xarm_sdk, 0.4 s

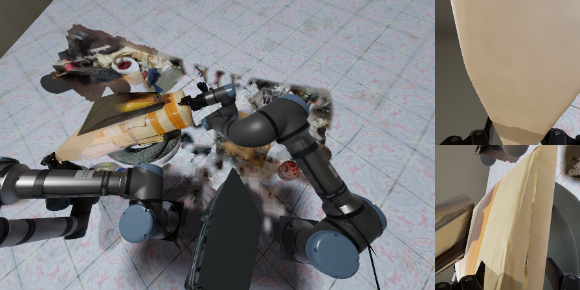R 595 334 285, -18 93 -31, 24 -26 -93, 69. L 227 949 286, 70 67 -23, -16 -16 -97, 53. Camera 84 5 1017, 37 11 -92, 12 -99 -7
right.set_servo_cartesian([594.9, 333.6, 284.9, -108.3, -10.1, 14.3])
right.set_gripper_position(668)
left.set_servo_cartesian([227.3, 949.3, 286.1, -103.2, -0.1, -46.2])
left.set_gripper_position(510)

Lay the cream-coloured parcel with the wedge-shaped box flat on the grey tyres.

right.set_servo_cartesian([596.0, 341.9, 271.6, -108.1, -10.4, 14.8])
right.set_gripper_position(267)
left.set_servo_cartesian([225.0, 952.1, 268.4, -103.3, -0.3, -46.1])
left.set_gripper_position(143)
